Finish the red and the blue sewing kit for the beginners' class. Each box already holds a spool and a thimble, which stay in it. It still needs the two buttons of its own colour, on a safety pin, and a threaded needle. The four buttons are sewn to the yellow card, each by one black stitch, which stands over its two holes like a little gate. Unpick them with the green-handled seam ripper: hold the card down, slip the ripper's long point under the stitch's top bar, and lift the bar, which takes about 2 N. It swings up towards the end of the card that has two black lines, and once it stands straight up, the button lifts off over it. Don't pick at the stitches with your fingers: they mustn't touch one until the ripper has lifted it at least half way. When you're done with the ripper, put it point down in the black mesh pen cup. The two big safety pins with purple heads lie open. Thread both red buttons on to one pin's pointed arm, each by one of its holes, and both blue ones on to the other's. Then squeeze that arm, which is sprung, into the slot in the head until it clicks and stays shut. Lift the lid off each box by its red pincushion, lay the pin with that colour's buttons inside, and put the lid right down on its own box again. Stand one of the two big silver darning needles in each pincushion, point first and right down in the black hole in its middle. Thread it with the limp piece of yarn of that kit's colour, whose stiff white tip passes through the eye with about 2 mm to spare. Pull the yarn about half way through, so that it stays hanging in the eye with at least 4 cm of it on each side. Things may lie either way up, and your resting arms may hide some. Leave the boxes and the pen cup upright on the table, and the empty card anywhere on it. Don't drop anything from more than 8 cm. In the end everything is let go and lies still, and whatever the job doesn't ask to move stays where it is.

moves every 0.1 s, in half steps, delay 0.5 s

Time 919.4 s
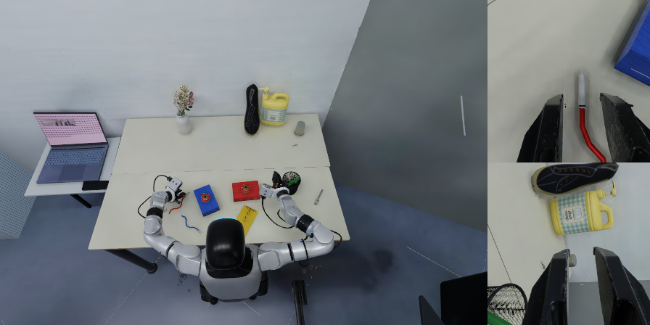C558 R528746393481522596521406526014e562723313 L419794394540575553580500439025e410741328

R557488504500532537500
R558492502500532537500
R559494503500532537500
R561496503500532537510
R562500502498534536510
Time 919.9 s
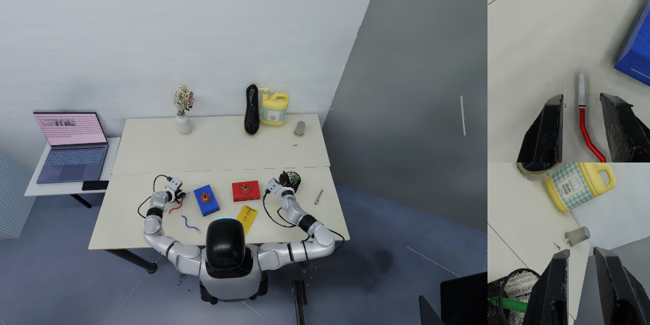C558 R538746393495523597552418522014e562721311 L419794394540575553580500439025e410741328

R563506500496534535506
R566512497496534535500
R569518496497534533500
R569520496497536533500
R567524495495536533500
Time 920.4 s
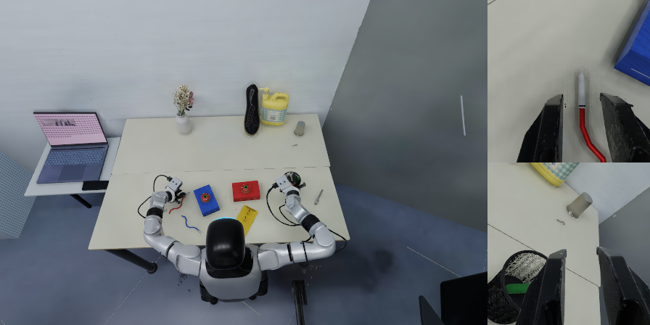C558 R548748393509529595576436512021e562720310 L419794394540575553580500439025e410741328

R567532495495536534500
R568542491493536532500
R568546491493536532500
R549526496498524521500
R547528496499524519500
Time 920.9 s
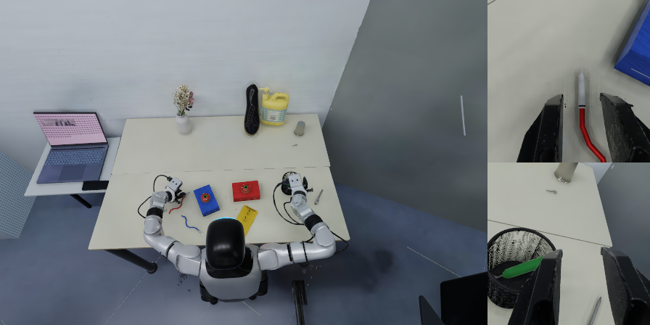C558 R560755392522539589591458495024e562720310 L419794394540575553580500439025e410741328

R550538494498524521500
R548536494497524518500e504534502
R551540493498524516500e504540500
R548536498499522517500
R549530503502522516500
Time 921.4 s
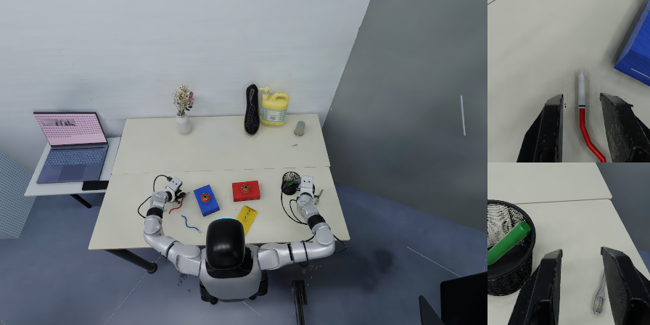C558 R571766389531551580595478478024e563724311 L419794394540575553580500439025e410741328

R539518499501516509500
R533516498500514506500
R529520499500512506500
R529524497499514508500e497536501
R529516497500512504500e496534498
